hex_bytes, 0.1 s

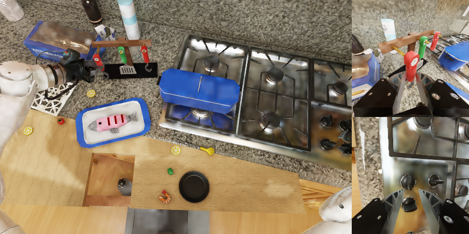R 614 772 228, -4 96 28, 24 -26 93, 36. L -300 698 517, 58 56 60, 75 -7 -66, 20. Camera 849, 0 92 40, 100 0 0

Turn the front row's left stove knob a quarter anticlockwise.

7FC7FB7DC80980080196E800800800800800800E74
